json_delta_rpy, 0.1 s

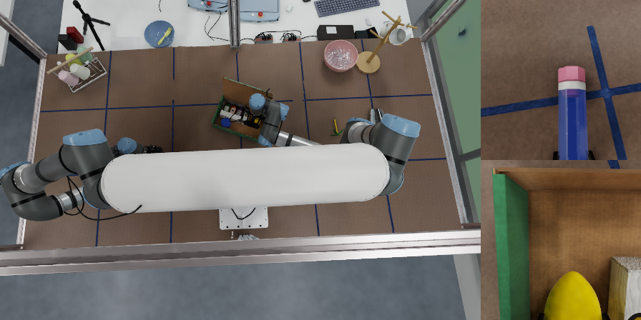R 485 -103 42, 13 -6 -99, 39 92 0, 56. L 257 463 19, -4 -25 -97, -99 17 0, 30. Camera -148 13 1628, 24 0 -97, -5 -100 -1

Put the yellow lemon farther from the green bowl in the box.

{"right": {"position": {"x": 0.0, "y": -0.3, "z": -0.3}, "grip": 0.76}, "left": {"grip": 0.00}}
